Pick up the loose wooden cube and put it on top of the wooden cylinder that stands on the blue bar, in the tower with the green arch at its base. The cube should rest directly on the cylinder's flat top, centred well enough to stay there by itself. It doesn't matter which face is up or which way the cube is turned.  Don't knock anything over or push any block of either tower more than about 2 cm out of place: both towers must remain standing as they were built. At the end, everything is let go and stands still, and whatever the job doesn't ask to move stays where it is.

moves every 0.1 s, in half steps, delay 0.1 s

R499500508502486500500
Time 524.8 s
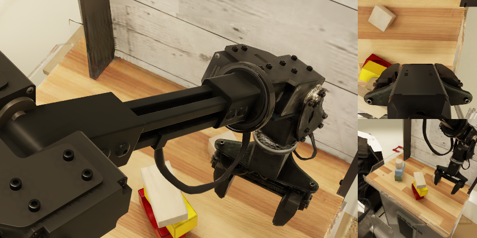C558 R519637312488599488412496548052

R498502512504470499500
R497502522506464499500
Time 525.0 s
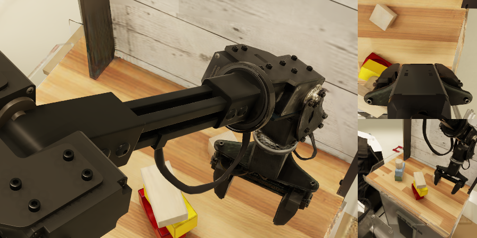C558 R519637312489599488410495543052

R494500533506464499500
R491502539506462497500
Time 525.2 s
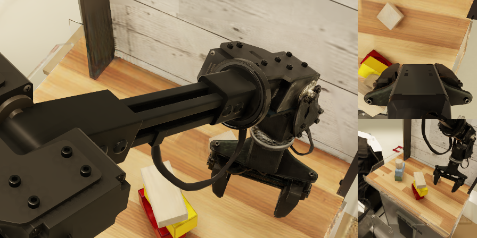C558 R519637314490599488405494531052

R493502541506462497500
R491502539506464499500
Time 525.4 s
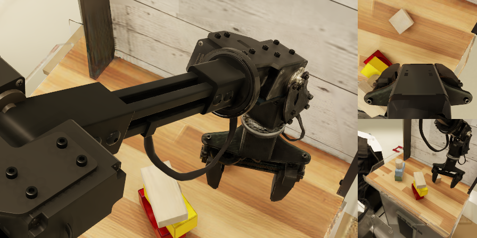C558 R518637318493599490402495518052

R491506539506464499500
R491510539506464499500
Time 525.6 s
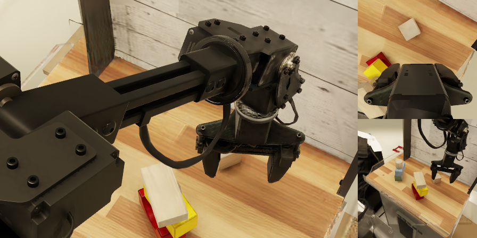C558 R517636321495600492400495505052

R491510539506464499500
R492514535506466499500
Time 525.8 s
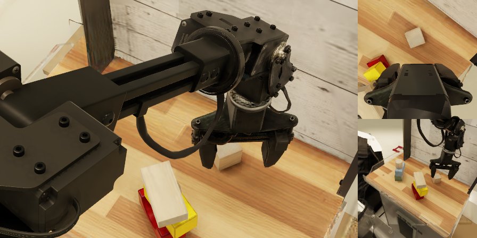C558 R516637325496600494400496491052

R492516531504470499500
R495514524502478500500
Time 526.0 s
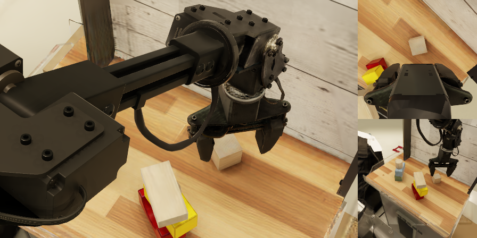C558 R515637327497600496402496482052

R498516518504480501500
R496518514504478499500
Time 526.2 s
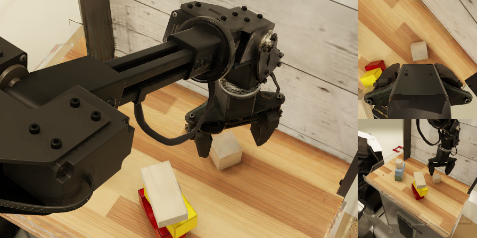C558 R515638330497600498404497472052

R498518512502480498500
R497516508500484500500
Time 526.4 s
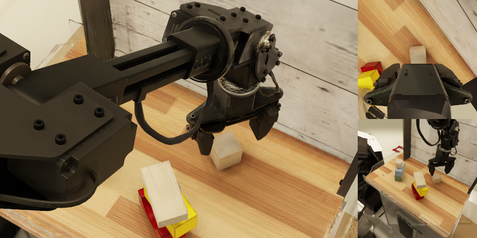C558 R515639332498600500406499465052

R497518506500492500500
R496520503
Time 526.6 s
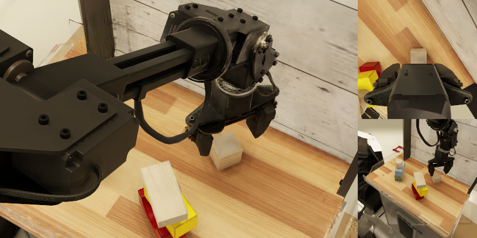C558 R515640332499600500408499461052

R498516502
R498510502
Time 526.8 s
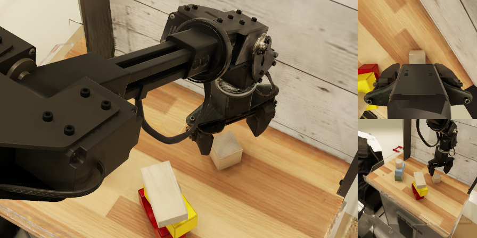C558 R515641333499600501408500461052

R500508502
R500506502
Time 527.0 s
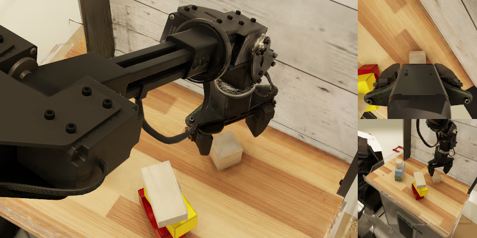C558 R515641333499600501408500460052

R500506502
R500506502
R500504500
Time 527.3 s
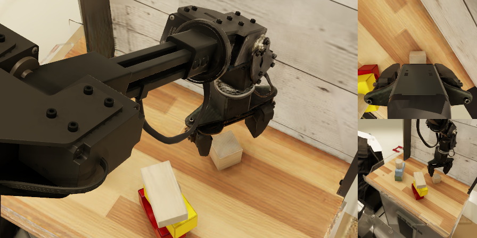C558 R515642333499600501408499460052

hold
hold
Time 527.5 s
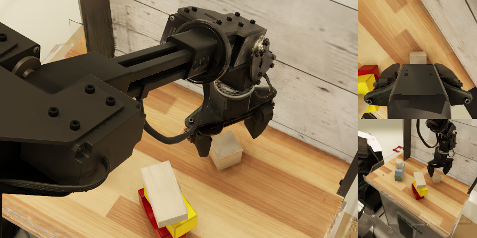C558 R514642333499600500408499460052

R498512502
R498520504
R498526504
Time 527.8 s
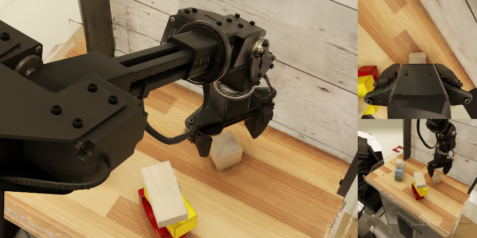C558 R515643334499600501408500460052

R500522502
R500520500
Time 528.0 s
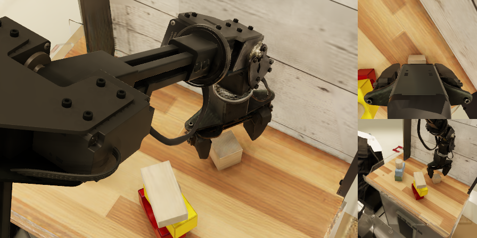C558 R515646334499600501409500460052

R500514500
R500516498
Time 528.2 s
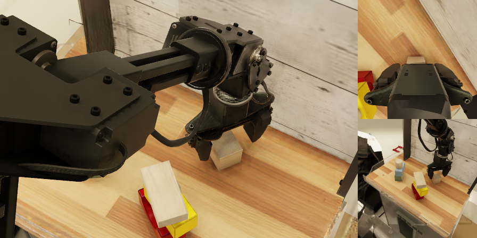C558 R515647335500600501409500460052

R498516500
R498518498
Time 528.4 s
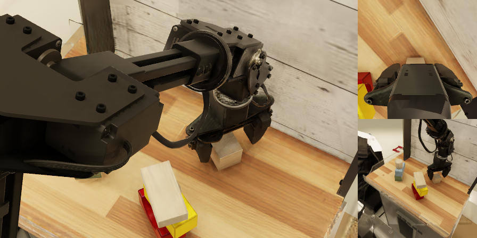C558 R515648335500600501409500460052

R496512498
R498506498
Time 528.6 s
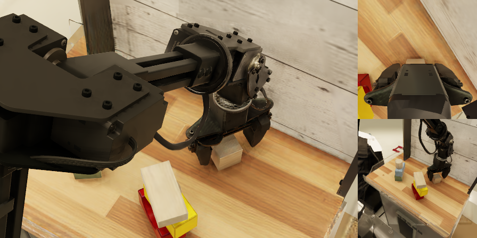C558 R515650335500600501409500459052

hold
hold
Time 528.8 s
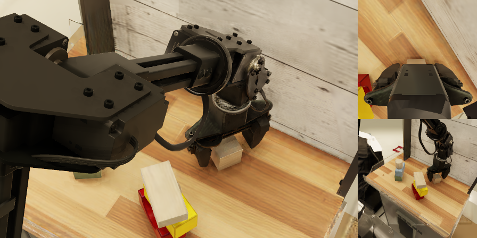C558 R515650334499600501409500459052

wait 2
R500500498500500500460
R500500500500500500460
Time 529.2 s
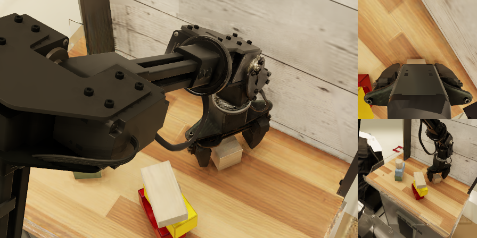C558 R515650334500600501409500459045

R498500500500500502462
R500500500500498500472
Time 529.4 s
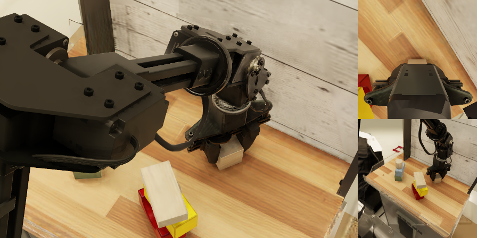C558 R515650334499600501409500459029

R500500500500500500472
R500500500500500500472
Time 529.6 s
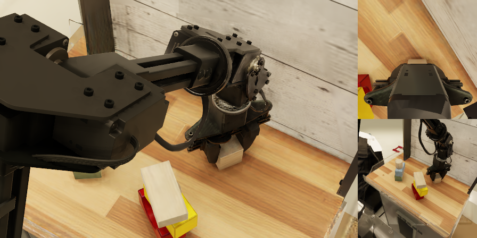C558 R515650335499600501409500460029

R494482499
R490462499
R468440498
R452420500
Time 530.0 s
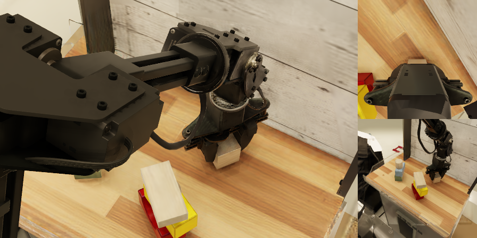C558 R514649334499600500409499459029

R437416502
R429422501
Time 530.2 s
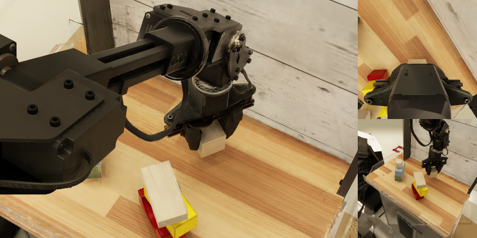C558 R508640334498600500409499460029

R423428500
R419434500
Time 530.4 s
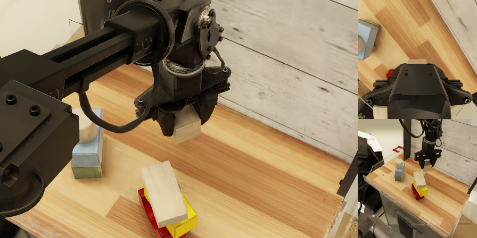C558 R500633334498600501408499460029

R424444498
R432456497
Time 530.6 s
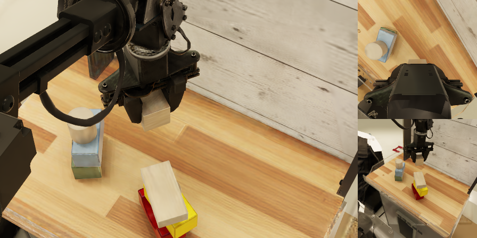C558 R492628334498600501408499460029

R442466497
R450482498
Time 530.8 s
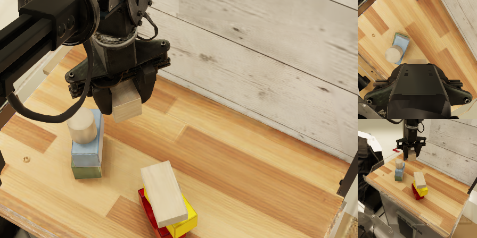C558 R487625334498600501408499460029

R458492497
R464496495
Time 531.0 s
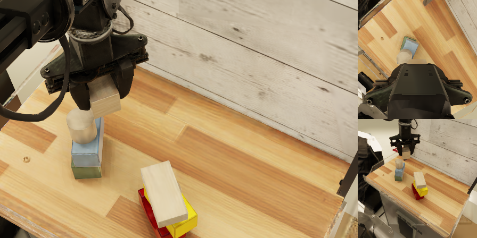C558 R481623334498600501409498459029

R472496496
R482498496
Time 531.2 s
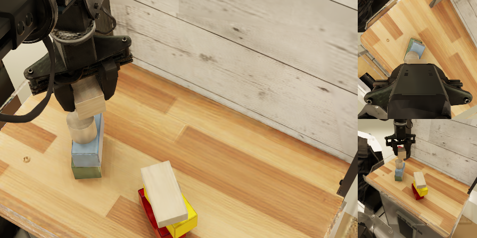C558 R477623334497600501409498459029

R492502499
R496506499
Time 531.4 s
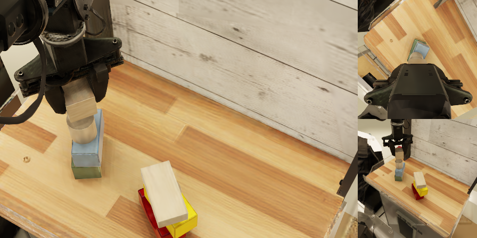C558 R476624334497600500409498459029

R498510498
R500512500
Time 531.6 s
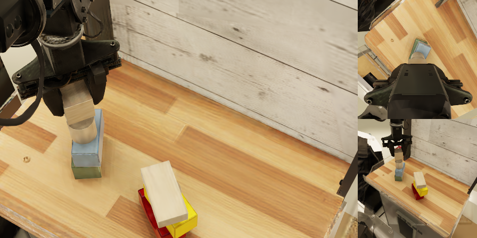C558 R475624333497600500409498459029

R500512500
R500508500
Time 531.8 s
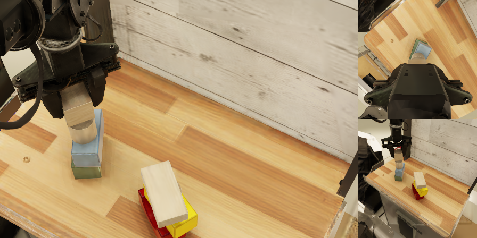C558 R475625333497600501409498459029

R500506498
hold
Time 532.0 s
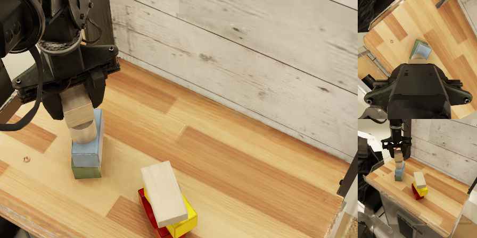C558 R475626333497600501409498459029

hold
hold
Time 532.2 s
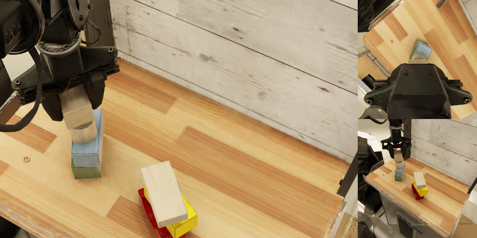C558 R475626333497600501409498459029

hold
R502502502
R502508500
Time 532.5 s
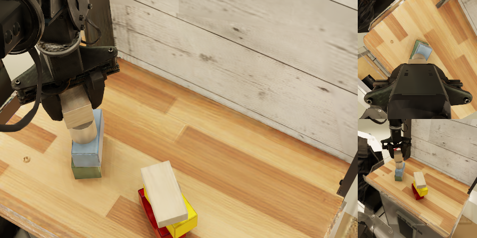C558 R475626333497600501409498459029

R502510500
R502510500
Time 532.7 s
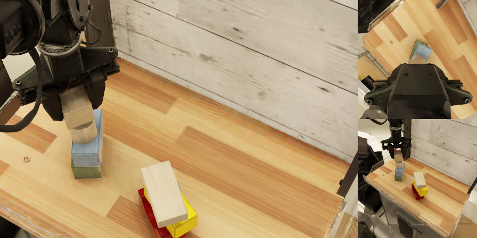C558 R475627334498600502409498459029

R502512500
R502512500
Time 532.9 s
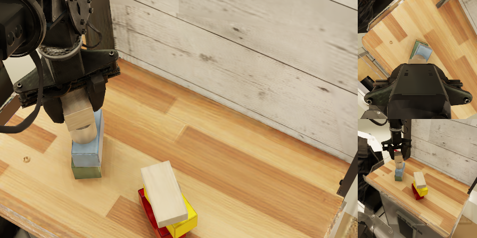C558 R475628334498600502409498459029

R502508500
R502506500
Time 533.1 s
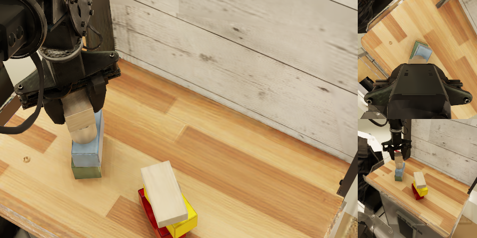C558 R475628334498600502409499459029

R502504500
R500506498
R500504498
R500500500
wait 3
R500500500500500500524
R500502500500500500524
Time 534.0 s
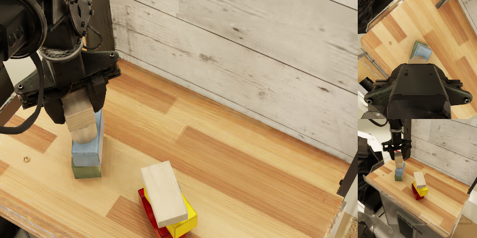C558 R475628334498600502409499459030

R500500500500500500520
hold
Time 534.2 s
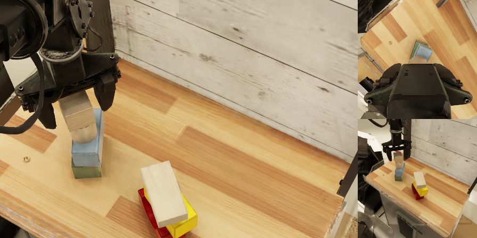C558 R475629334498600501409498459049

hold
hold
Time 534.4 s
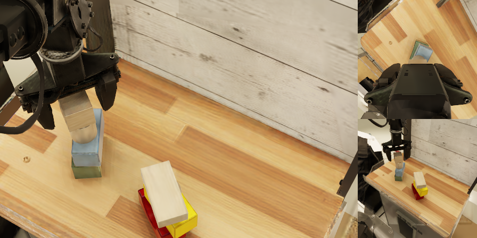C558 R475629334498600501409498459051

hold
R500474500
R502448500
R500426498
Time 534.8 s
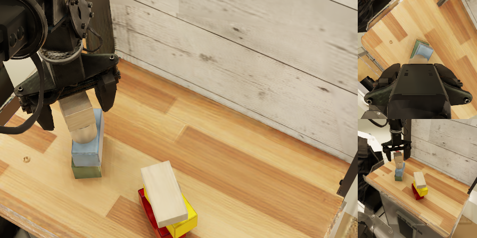C558 R475628333497600500409497459051

R502412502
R502442502
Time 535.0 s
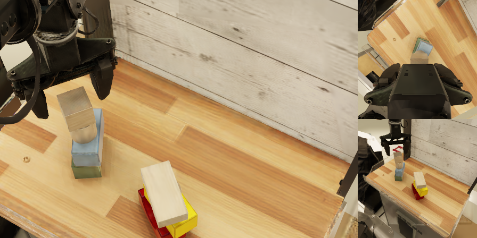C558 R474620333497600499409497459051

R502478502
R502496496
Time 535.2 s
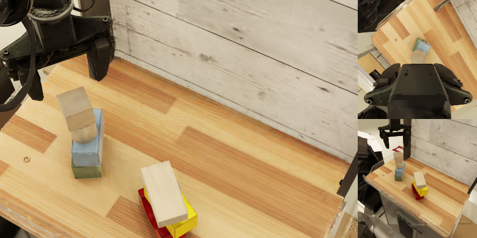C558 R475616334497600501409498459051

R501496496
R501496496
R502496496
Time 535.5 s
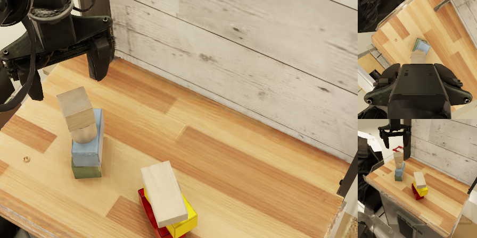C558 R474616333497600501409498459051

R502496498
hold
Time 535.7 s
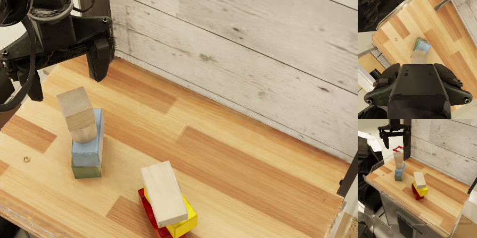C558 R474616333497600500409497459051

hold
hold
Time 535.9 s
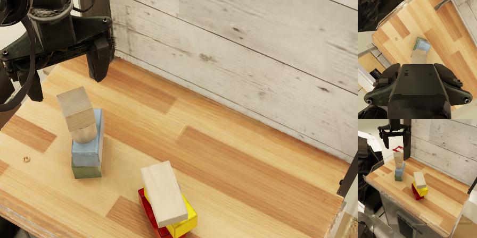C558 R475616333497600500409497459051

hold
hold
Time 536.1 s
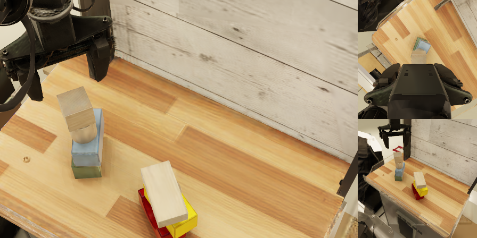C558 R475616333497600500409497459051

hold
hold
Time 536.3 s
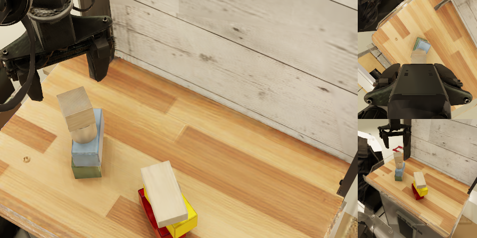C558 R475615333497600500409497459051

hold
hold
